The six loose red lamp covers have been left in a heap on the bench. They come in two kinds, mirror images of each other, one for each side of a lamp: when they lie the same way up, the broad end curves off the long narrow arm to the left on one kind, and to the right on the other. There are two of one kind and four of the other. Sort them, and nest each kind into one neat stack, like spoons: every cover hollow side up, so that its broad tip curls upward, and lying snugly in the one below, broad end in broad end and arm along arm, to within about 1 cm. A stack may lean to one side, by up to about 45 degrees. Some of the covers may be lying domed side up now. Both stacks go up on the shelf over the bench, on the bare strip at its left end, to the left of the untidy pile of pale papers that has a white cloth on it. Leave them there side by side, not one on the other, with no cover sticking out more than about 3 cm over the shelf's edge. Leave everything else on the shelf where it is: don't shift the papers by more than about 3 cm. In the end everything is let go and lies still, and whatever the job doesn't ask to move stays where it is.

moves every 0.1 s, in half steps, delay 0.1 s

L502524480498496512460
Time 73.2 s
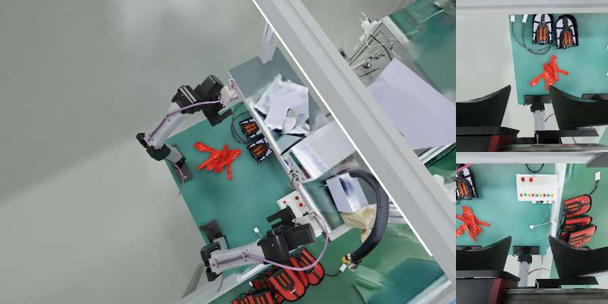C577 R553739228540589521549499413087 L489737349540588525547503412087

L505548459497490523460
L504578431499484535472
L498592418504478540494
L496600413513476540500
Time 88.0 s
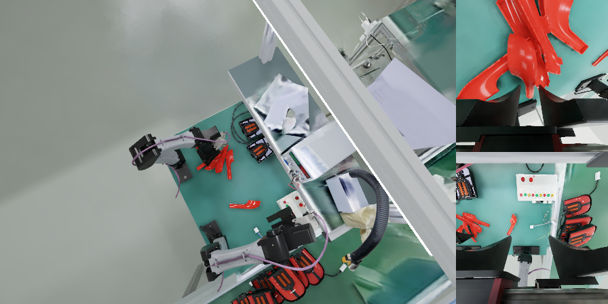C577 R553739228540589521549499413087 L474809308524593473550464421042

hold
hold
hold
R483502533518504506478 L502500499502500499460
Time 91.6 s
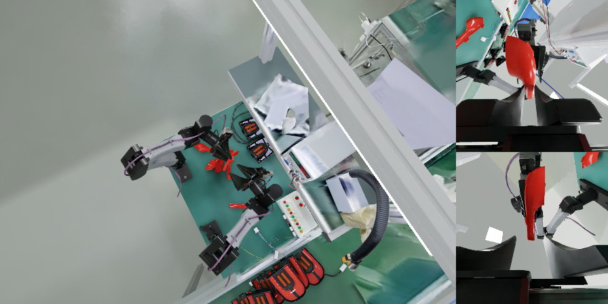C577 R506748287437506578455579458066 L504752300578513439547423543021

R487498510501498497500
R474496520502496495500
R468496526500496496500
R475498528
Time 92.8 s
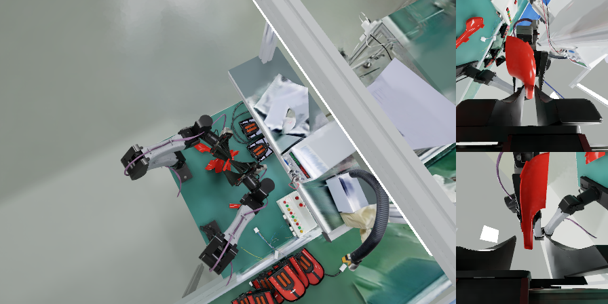C577 R498748292434507574459580456066 L504752300578513438546423543021

R504492505
R502492504
R501490502
R500490500
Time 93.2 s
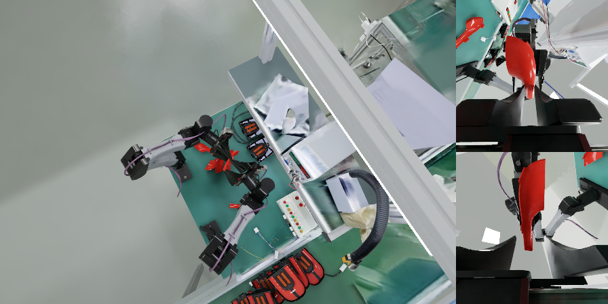C577 R499748293435508576458579455066 L504752300578513438546423543021

R500488500
R500488500
R500490500
R499492498
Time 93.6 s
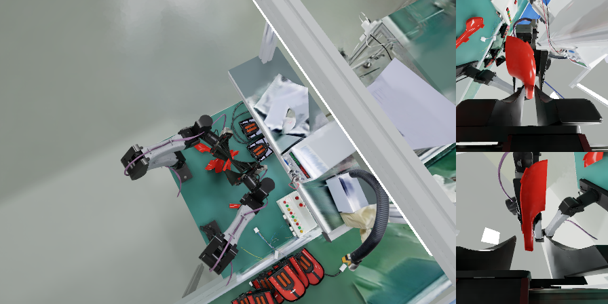C577 R499748293435508576459580456066 L504752300578513438546423543021

R499494498
hold
hold
hold
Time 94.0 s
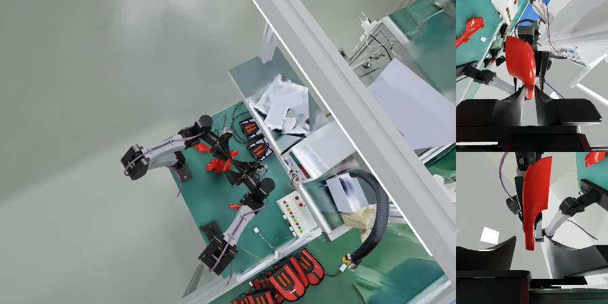C577 R499747293435508576459580457066 L504752300578513438546423543021

hold
R500500500501500502460
R500500500501500502460
R499502498499500503460
R499506498497500503473
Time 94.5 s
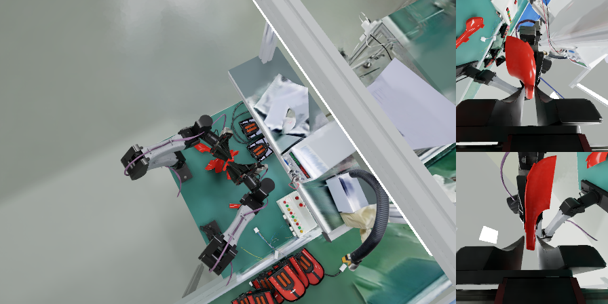C577 R499746293435507576460582458024 L504752300578512439546423543021

R499506498497500503479
R499506498497500503480
R499506498497500503480
R499506498
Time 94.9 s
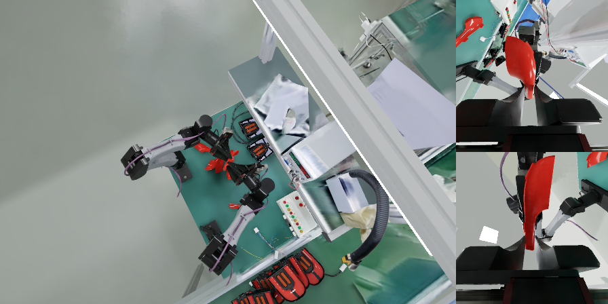C577 R499746293435507576460581458021 L504752300578512439546423543021

R499506498
R499506498
R499506498
R500506500
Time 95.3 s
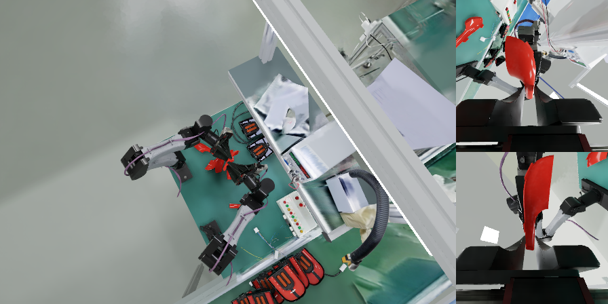C577 R499746293435507576459581457021 L504752300578512439546423543021

R500504500
R500504500
R500504500
R500504500
R500504500
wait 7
L500500500501500502522
L500500500501500502522
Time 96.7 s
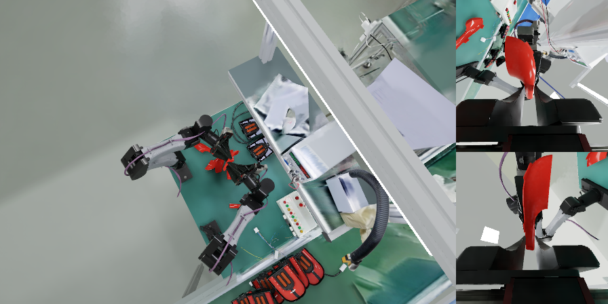C577 R499747293435507576459580457021 L504752300578513439546422543022

L479494517508496492518
R501494502 L458488535515492483500
R517514504496514491490 L457484531539488469500
R535534505491528484490 L463486515561490459500
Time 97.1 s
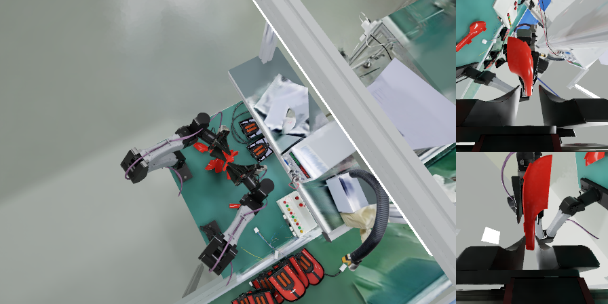C577 R499748292435508576457578455021 L501752304581513443544421544042

R541560511486542462490 L479490502574492458500
R546578516481552443490 L493492503579490461500
R545592509469550422490 L501496508575488467500
R554600504461546406490 L504500514570486471500
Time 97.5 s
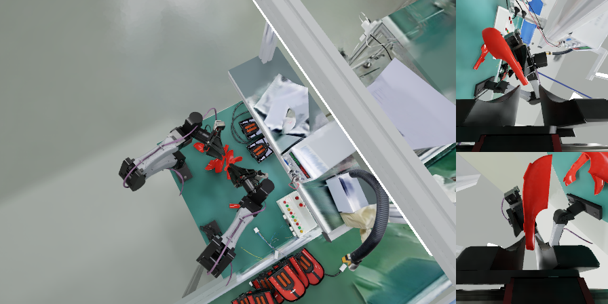C577 R502760293450527582456574449021 L497751304586515451527405518042

R560600494452532396490 L506500515560488477500
R576590485446522392490 L505498513553490482500
R597580477441514395490 L505496511538492486500
R613574470436512399490 L504494509527494491500
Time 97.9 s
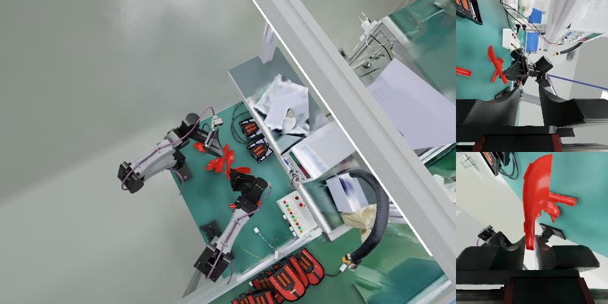C577 R505779289478567570477567429021 L497751305590518460517402493042

R624578464430512410490 L502494506515496494500
R629582455425514419490 L502492504511498495500
R623576453431512427490 L501492502507498497500
R616566456438512435490 L503492501507500497500
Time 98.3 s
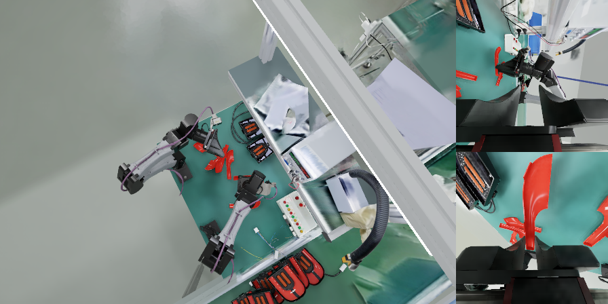C577 R517794282509592539496540408021 L497751306591518463514402486042

R595558467454510448490 L503492501
R575554477465508458490 L501494502
R554542488481504469490
R537538491486504478490
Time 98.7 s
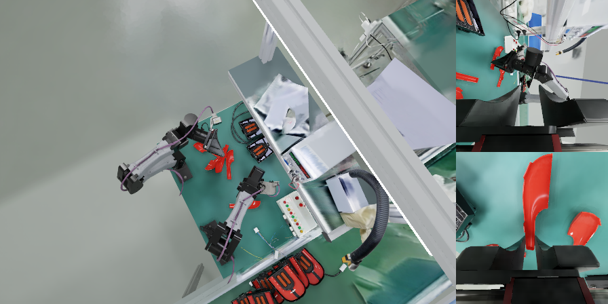C577 R528806277529594516499517401021 L497750306591518464513402483042

R523524488489502485490
R518512490493502488490
R516502496495502489490
R514500498496502491490
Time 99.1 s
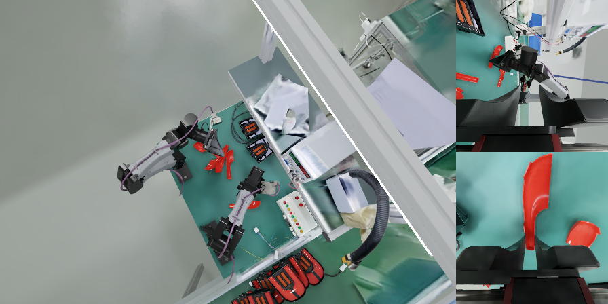C577 R530810276533593512499513401021 L497750306591518464513402483042

R513500499496502491490
R513500499497502493490
R511498500497502493490
R509498501
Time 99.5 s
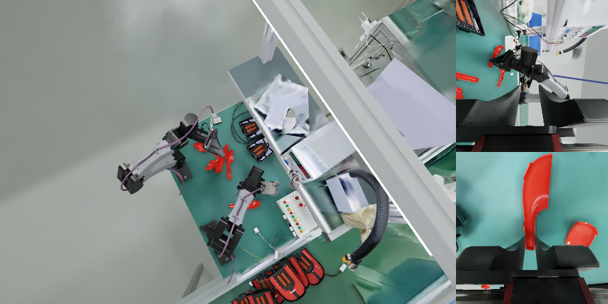C577 R531811276535593511499512401021 L497750306591519463513402483042

R505498502
R504498505
R502498504
R502496504
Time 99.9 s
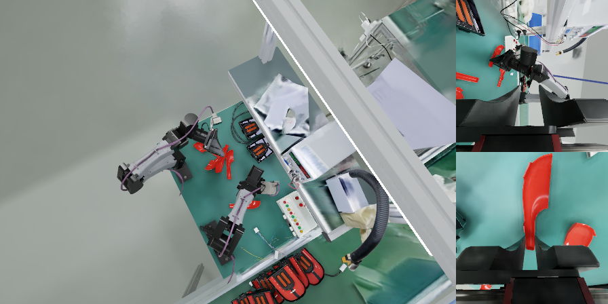C577 R532811275537592509499510401021 L497750306591519463513402483042

R502496504
R502496504
R502496504
R502496504
R502496504
R502496504
R502496504
R502496504
R502496504
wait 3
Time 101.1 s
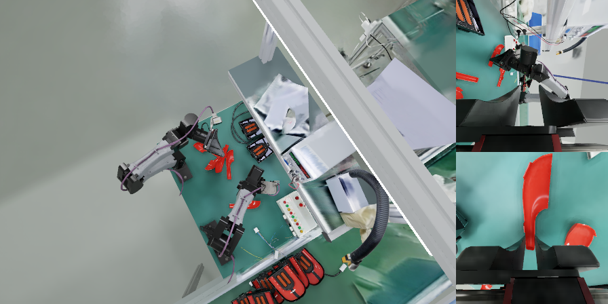C577 R532810276538592510499511401021 L497750306591518463513402483042

hold
R498500501503500501522 L502466504513496499500
R498500501503500501522 L503430507526492500500
R496476502501496502518 L495386513554484495500
R494454502 L483366516578480494500
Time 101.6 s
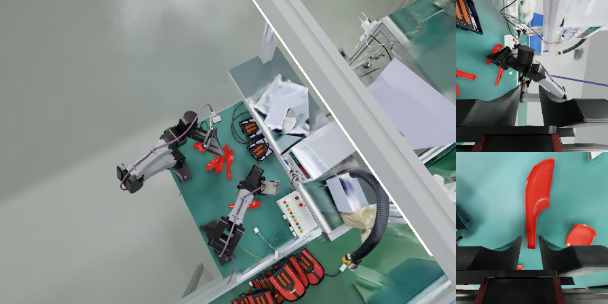C577 R532810276538592510499511401041 L496743305591523465517403481042

R478424524498474501500 L458368520595476495500
R461404547500452500500 L440376527606474499500
R434416571497422499500 L428406526600478506500
R417438580493402499500 L424426525592484512500
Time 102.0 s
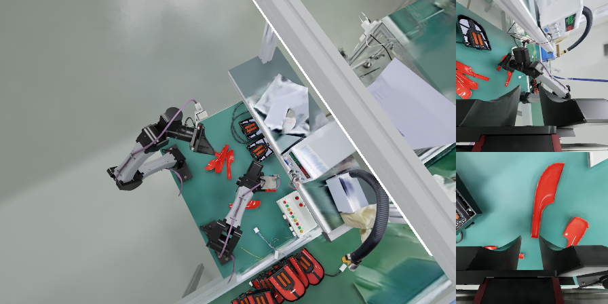C577 R528800280535593512513508401041 L486718303593534484521418447042

R404462577487390499500 L430456525576490516500
R401482569482386499500 L438468524564494519500
R402496561480384498500 L449484519551498518500
R405498557481382497500 L458490518543500515500
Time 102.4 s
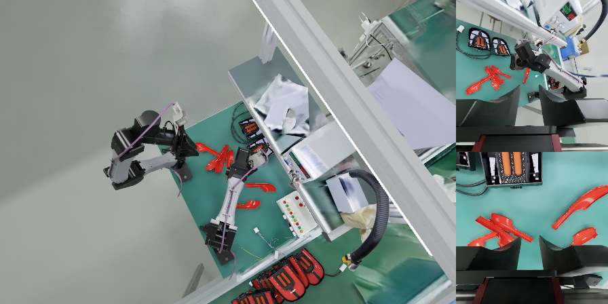C577 R515791294526593526563504422041 L472707301590544501528443423042

R409496557485380495500 L477500518529498512500
R410496555487380495500 L493504520518498508500
R413500551487378495500 L503508518511498506500
R417502550489378494500 L507510517505498507500
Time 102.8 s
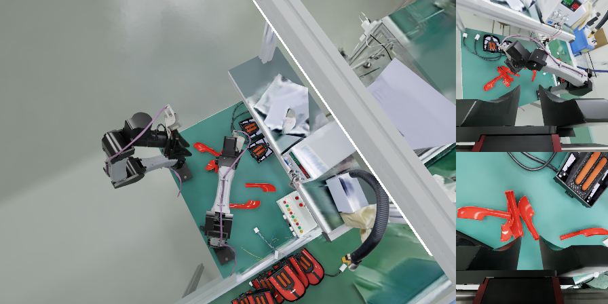C577 R501789305513594531596497471041 L467706301588546505529455416042

R427504548491378493500 L505510513504498505500
R432506546491378493500 L505508511
R441508540491382493500 L504508509
R447510535491388493500 L503508507
